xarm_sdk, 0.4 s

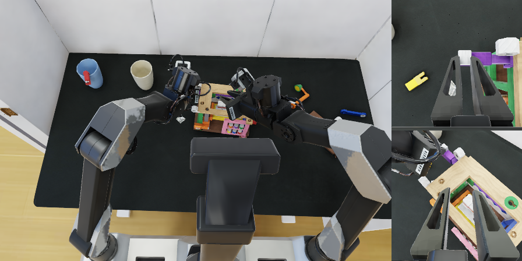R 388 -39 240, 63 56 -53, 63 -77 -7, 27. L 465 89 150, 70 -9 -71, -12 -99 1, 14. Camera -30 40 968, 39 1 -92, 1 -100 -1
right.set_servo_cartesian([388.2, -39.4, 240.2, -172.3, -57.3, 32.6])
right.set_gripper_position(244)
left.set_servo_cartesian([464.8, 88.6, 150.3, 179.3, -44.9, -6.2])
left.set_gripper_position(123)

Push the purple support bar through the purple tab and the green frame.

left.set_servo_cartesian([463.4, 74.0, 149.5, 179.0, -44.6, -6.4])
left.set_gripper_position(0)
